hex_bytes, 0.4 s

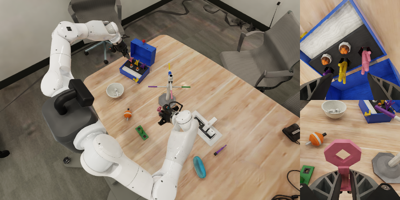R 62 958 480, -47 68 56, 72 -8 69, 12. L -164 993 981, 38 93 2, -32 10 94, 49. Camera 1146, 0 86 51, 100 0 0

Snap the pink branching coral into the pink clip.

800800800800800800FFF8498BB83A80A79A977655
